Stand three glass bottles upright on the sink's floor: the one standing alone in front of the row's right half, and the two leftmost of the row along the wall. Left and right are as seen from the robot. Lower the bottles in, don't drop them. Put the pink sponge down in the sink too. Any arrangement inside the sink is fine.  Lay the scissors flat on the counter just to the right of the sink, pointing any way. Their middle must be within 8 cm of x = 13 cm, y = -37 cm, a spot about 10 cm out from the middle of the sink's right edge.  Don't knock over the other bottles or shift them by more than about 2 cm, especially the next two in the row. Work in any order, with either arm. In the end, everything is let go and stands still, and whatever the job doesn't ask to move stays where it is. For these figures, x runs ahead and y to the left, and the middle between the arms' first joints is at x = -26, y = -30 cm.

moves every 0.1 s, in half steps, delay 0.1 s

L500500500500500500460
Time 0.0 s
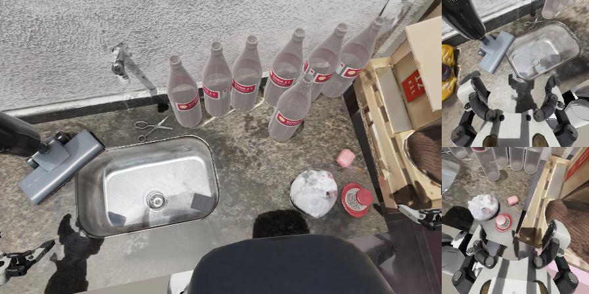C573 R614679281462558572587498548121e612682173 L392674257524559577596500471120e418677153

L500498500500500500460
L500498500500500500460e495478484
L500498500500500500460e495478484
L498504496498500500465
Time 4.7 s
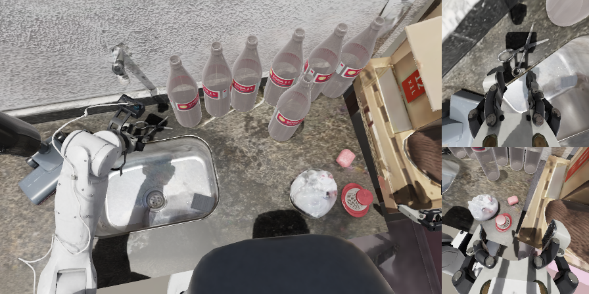C573 R614679281462558572587498548121e612682173 L437718327519587546589504455042e412686224

L498510498
L500508498
L500508498
L500510498e478482498
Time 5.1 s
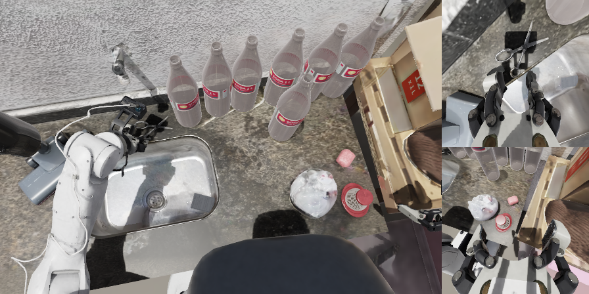C573 R614679281462558572587498548121e612682173 L437720327519587546589504455042e408684223

L500510498e474478500
L496508500
L500508500
L500508500
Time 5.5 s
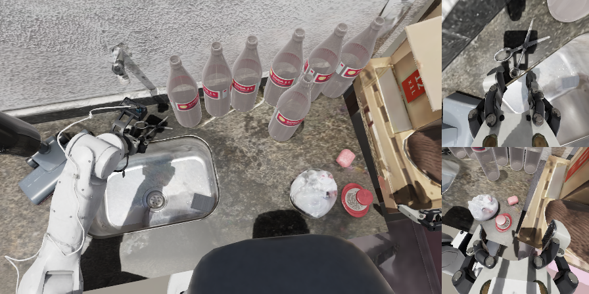C573 R614679281462558572587498548121e612682173 L437721327519587546589504455042e405681223

L500510500e486488499
L500512498e484486499
L496510498
L500508500
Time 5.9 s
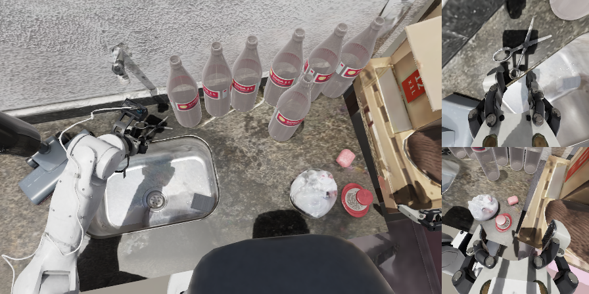C573 R614679281462558572587498548121e612682173 L437723327519587546589504455042e404680223

L500508500
L500510498
L502510498e490490501
L502508498e490490501
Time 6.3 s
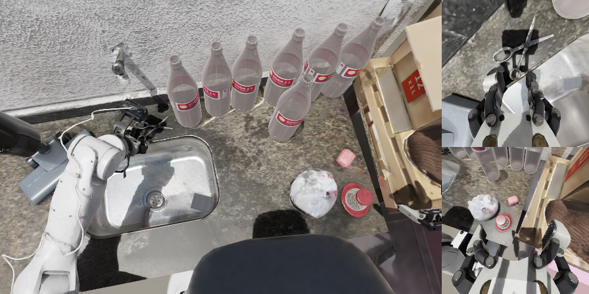C573 R614679281462558572587498548121e612682173 L437724327519587546589504455042e404680223

L498506498
L500500500
hold
hold
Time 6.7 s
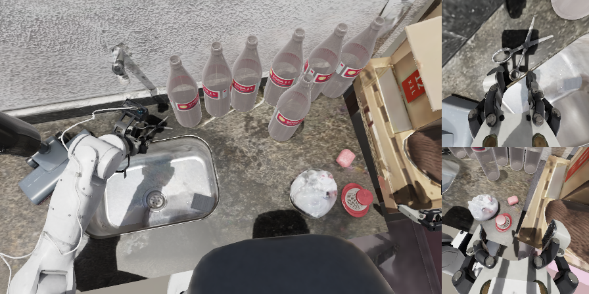C573 R614679281462558572587498548121e612682173 L437724327519587546589504455042e403678223

hold
hold
L502500500502500500460
L502500500502500500460
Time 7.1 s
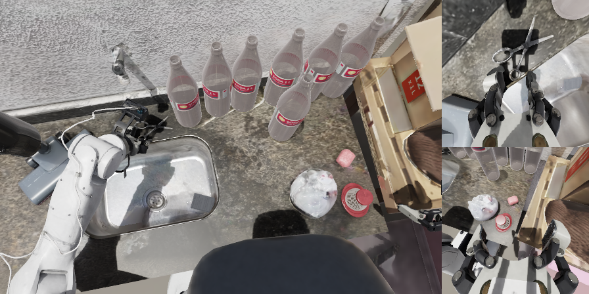C573 R614679281462558572587498548121e612682173 L437724327519587546589504455035e403678223

L502502498500500500471
L500502498500500500476
L501478488500500500476
L504454478500500500476
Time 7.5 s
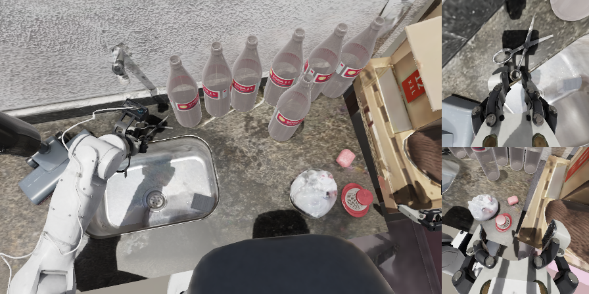C573 R614679281462558572587498548121e612682173 L437724327519587546589504455024e402678222

L509436455
L517436431e453464459
L522440417e447454452
L520442417
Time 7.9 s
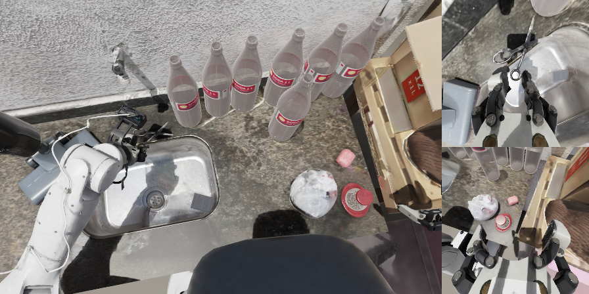C573 R614679281462558572587498548121e612682173 L440711314519587546590504456024e396673216

L513464451
L503486486
hold
hold
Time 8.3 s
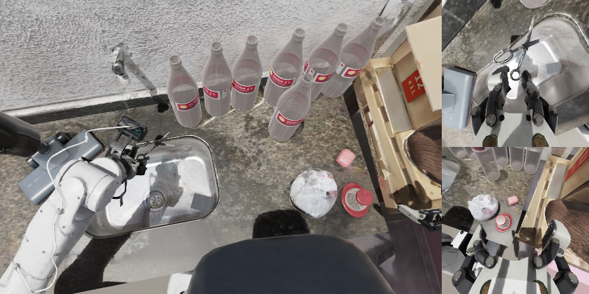C573 R614679281462558572587498548121e612682173 L442707307519587546589504455024e392670213

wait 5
L516506503500506498490e506506506
L558524508498522496490e518518525
L613542512496542496490e538530553
L662552509498558496490e555536576
L695552499500570496490e568532587
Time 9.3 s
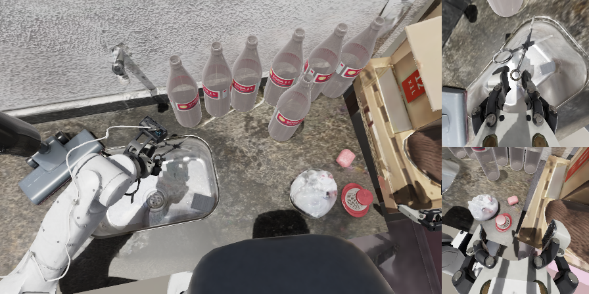C573 R614679281462558572587498548121e612682173 L458712309530587540577502437024e397673219

L700546482500574500490e574522591
L678536470504572504490e572510585
L641528468504560506490e561500568
L584518478502536504490e539496545
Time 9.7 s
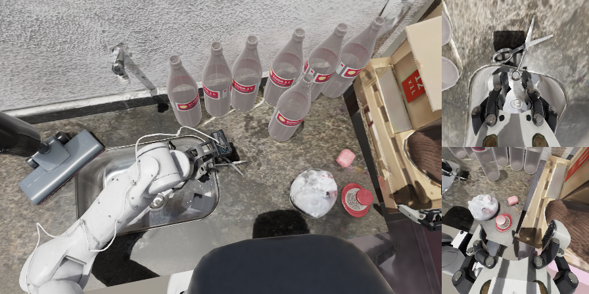C573 R614679281462558572587498548121e612682173 L495721304546586521537503407024e410678235

L532506494502514502490e515496519
L502502502
hold
hold
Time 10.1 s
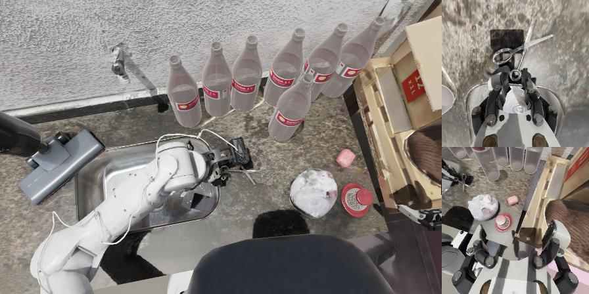C573 R614679281462558572587498548121e612682173 L502723302547587516526504404024e414677239

hold
L500502502
L500504502
L500504500500500500518
L500502500500500500518
L500500498500500500516
